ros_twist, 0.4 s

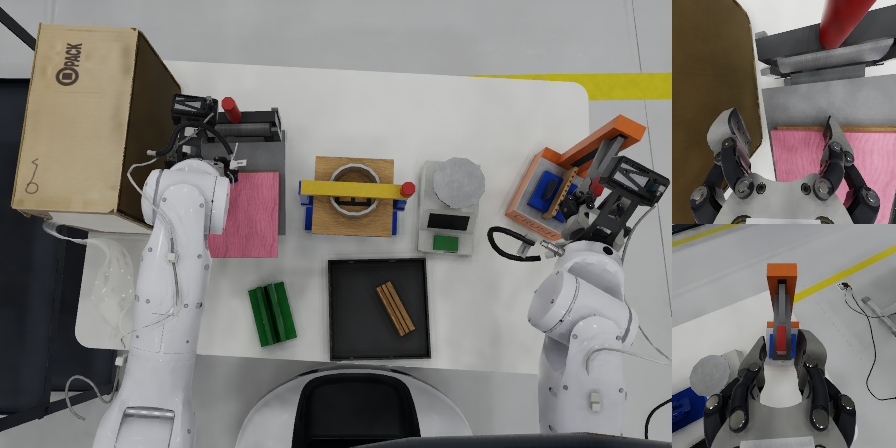R 462 -356 252, 75 -43 -50, -51 -86 -1, 36. L 561 260 132, 49 13 -86, -8 -98 -19, 97. Camera 300 40 983, 17 0 -99, -3 -100 0

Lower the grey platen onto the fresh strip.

right_twist: {linear: {x: 0.000, y: 0.001, z: -0.002}, angular: {x: 0.00, y: 0.00, z: 0.00}}
right_gripper: {position: 0.000}
left_twist: {linear: {x: -0.035, y: 0.000, z: 0.006}, angular: {x: 0.00, y: -0.01, z: 0.00}}
left_gripper: {position: 0.098}
